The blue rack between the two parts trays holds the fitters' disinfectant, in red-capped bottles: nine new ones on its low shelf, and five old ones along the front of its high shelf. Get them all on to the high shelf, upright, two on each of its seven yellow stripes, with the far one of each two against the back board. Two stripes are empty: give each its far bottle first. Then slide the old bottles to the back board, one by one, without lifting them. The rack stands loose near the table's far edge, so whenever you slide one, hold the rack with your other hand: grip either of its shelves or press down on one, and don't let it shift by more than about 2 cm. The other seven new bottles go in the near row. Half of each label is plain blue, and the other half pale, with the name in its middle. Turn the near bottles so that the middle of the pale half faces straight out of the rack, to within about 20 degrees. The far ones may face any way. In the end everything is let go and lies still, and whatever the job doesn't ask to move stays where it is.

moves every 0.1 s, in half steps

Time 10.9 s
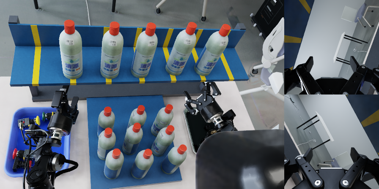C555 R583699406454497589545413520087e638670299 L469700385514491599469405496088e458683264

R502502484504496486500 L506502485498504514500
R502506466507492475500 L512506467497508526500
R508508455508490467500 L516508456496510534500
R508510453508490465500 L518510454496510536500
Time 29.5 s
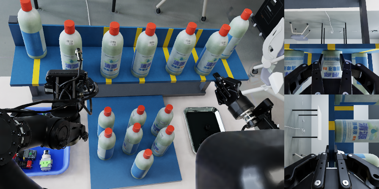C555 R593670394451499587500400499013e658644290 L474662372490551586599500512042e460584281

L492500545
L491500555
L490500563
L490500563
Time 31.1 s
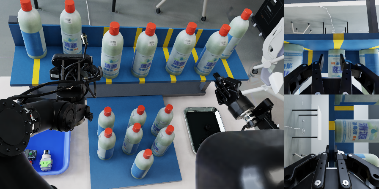C555 R593670394451499587500400499013e658644290 L477659379492551586600500510042e462584284

L529488463
L532494470500506500500
L545502461500506500500
L558506453500508500500
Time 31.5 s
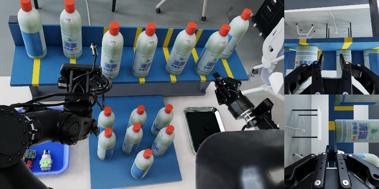C555 R593670394451499587500400499013e658644290 L485659372496551586600500505042e464581281

L540504469500506502500e527484497
L538506487500506502500e533488508
L542506499500506500500
L547510498500506500500
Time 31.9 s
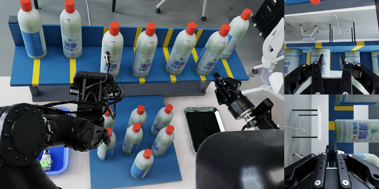C555 R593670394451499587500400499013e658644290 L494660369499551586600500501042e469580283

L536508498
L520506498
L515506506500504500500
L513504510e523498507
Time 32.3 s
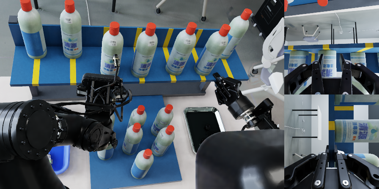C555 R593670394451499587500400499013e658644290 L498661369500551586600500500042e472580285

L515504510e527496507
L511500507
L511502507
L513502510
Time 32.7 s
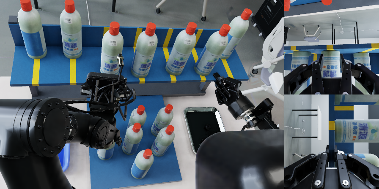C555 R593670394451499587500400499013e658644290 L501662370501551586600500499042e476580287

L511502511
L507502507
L502502502
hold
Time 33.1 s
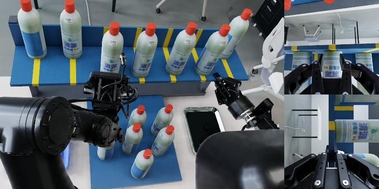C555 R593670394451499587500400499013e658644290 L502662372501551586600500499042e477581288

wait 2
L498502518
L496502534
L495500542
L490500545
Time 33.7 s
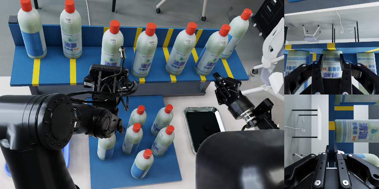C555 R593670394451499587500400499013e658644290 L501662378501551586600500499042e477583290

L487500555
L484500563
L484500563
L483502558
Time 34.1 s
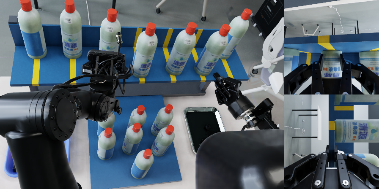C555 R593670394451499587500400499013e658644290 L498662390501551586600500499042e477587294

L486500545
L490500531
L496502520
L496502514
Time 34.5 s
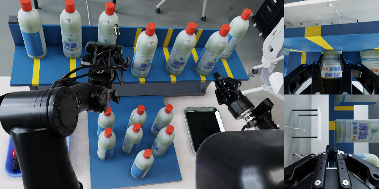C555 R593670394451499587500400499013e658644290 L497662396501551586600500499042e477589297

L497502506
hold
L505494474502502500500
L510490449
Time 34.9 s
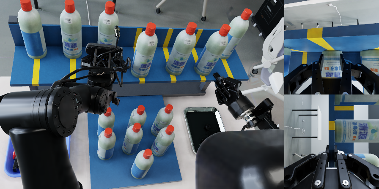C555 R593670394451499587500400499013e658644290 L498662393501550586600500499042e477588296

L526484439500504500500
L538482440
L545480441500504500500
L528488465
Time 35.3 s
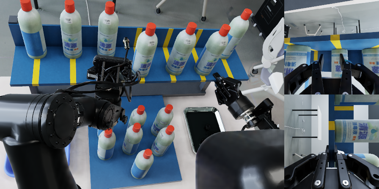C555 R593670394451499587500400499013e658644290 L504659382503551586600500496042e478582290

L534496470500504500500
L545502461500504500500
L558506453500508500500
L536504470
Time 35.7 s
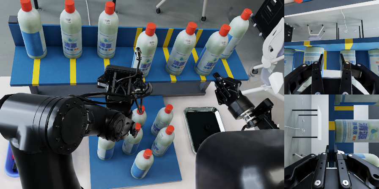C555 R593670394451499587500400499013e658644290 L512659374506551586600500493042e482581289

L536506486
L539508497e540500505
L542508499500504500500e542502505
L534504500
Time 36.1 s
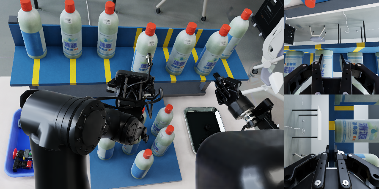C555 R593670394451499587500400499013e658644290 L520661373507551586600500492042e488581290

L518500500
L516502504
L515502508
L517502508
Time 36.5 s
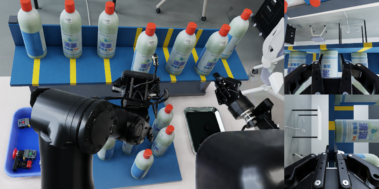C555 R593670394451499587500400499013e658644290 L523661374507551586600500492042e490582291

L511502505
L509504505
L511504507
L513504508
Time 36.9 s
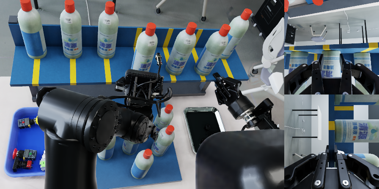C555 R593670394451499587500400499013e658644290 L525662375507551586600500492042e492583292

L507502505
hold
hold
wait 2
L500502516
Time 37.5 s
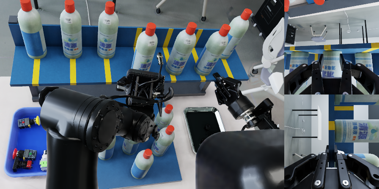C555 R593670394451499587500400499013e658644290 L526662376507551586600500492042e492583292

L500500532
L497500544
L494500546
L491500553
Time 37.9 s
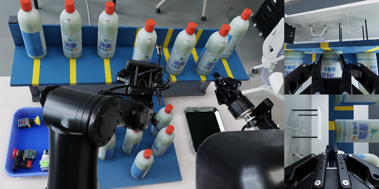C555 R593670394451499587500400499013e658644290 L525662385507551586600500492042e492586295

L493500556
L493500541
L496500534e488520517
L496500532e486520516
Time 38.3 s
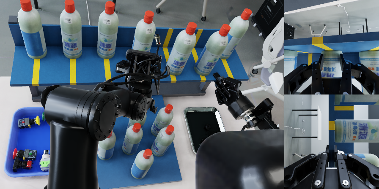C555 R593670394451499587500400499013e658644290 L525662393507551586600500492042e492590299

L494500530
L495500524
L498498516
L499500512
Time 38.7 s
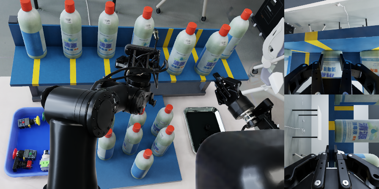C555 R593670394451499587500400499013e658644290 L524662397507551586600500492042e491593301

L498500514
L498500516e487514508
L497500512e485512508
L497500510
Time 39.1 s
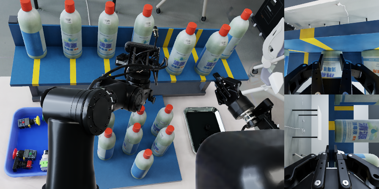C555 R593670394451499587500400499013e658644290 L524662400507551586600500492042e489595302

L497500510
L499498508
hold
hold
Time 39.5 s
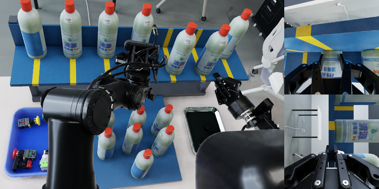C555 R593670394451499587500400499013e658644290 L523662401507551586600500492042e489595302

hold
R500500500500500500526 L495494477502500496500
R500500500500500500526 L489486454503500494500
R500498500500500500520 L470478448502498484500
L455472454505496472500
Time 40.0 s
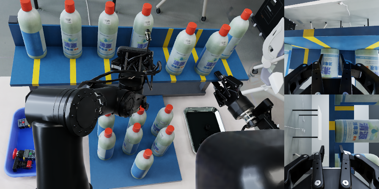C555 R593670394451499587500400499037e659644290 L520659393511548587599491493042e482591299

L459480469505494476500
R515498476 L457484471503494474500
R528498451 L450482468504494466500
R527502447500504486500 L438486462503492462500
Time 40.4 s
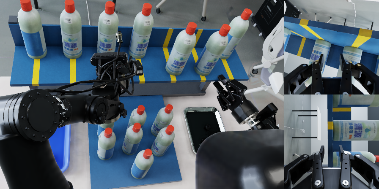C555 R596669388451499587499400498037e661641286 L510655386517542589595471496042e468590293

R516504454501504474500 L439494458502492464500
R498500468502502466500e511474477 L439498456502492464500
R492500481503502462500 L441500455503492462500e407538454
R487492488504500464500 L441500456503490462500e410544449
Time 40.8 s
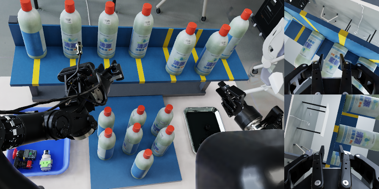C555 R596669382453510588474403497037e663635282 L499654378523534591585447499042e450595284

R487492492505500462500 L441502456503490462500
R487490494505500462500 L443504457503492462500
R487488494505498462500 L443504457503492462500
R488486497505496462500 L445510459501490462500
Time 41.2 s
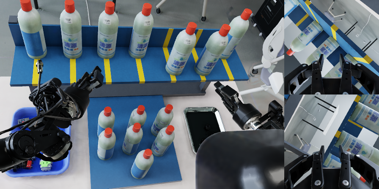C555 R593668381457520588448415494037e663632283 L488654369526525593567426501042e437603273

R488484497505496462500 L447514459501492462500
R488482499505496462500 L448522463501492462500
R486482498504496464500 L446528467500488464500
R488482501504494464500 L447534473500488464500
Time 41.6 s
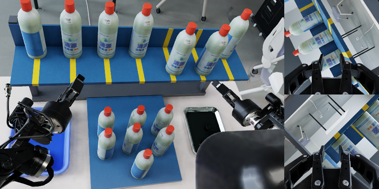C555 R592665381461529588427432490037e662629285 L478658363526516595545411503042e431610264

R486484500504492464500 L449538476500490464500e483540474
R488484503505492462505 L444538483500490464500e485540478
R486488502503492462505 L441538487500488464500
R483488506502492464500 L438536496502490464500
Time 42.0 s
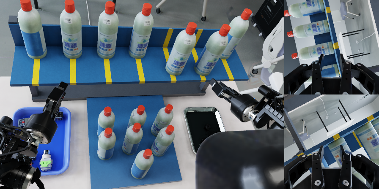C555 R590663381466538586412455485041e660627288 L467664360523508597519402503042e428617260

R483488508502492466500 L441534505504492464500
R489492507502494480500 L459526503502494480500
R491494509502494480500 L474522515500494486500
R493500509501494474500 L484512530502498486500
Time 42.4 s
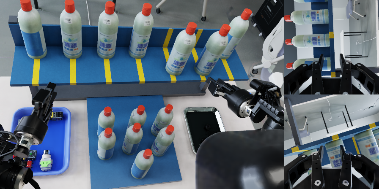C555 R588662383470543585406472481042e658626293 L460668363521502598503400501042e427626258

R491496509501494478500e483478522 L488508531503498490500
R491498509500494480500e481462520 L495506526
R493496511500496480500 L505500523
R491494511502496484500 L506498519e500524496
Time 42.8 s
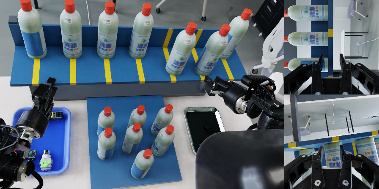C555 R586663385473547584404486478042e654620297 L460669368520501598501400500042e427630261

R493494511502496486500 L504498517e499526492
R495498507501496490500 L499502510
R495500507499496488500 L503502510
R495506509500496484500 L502500514
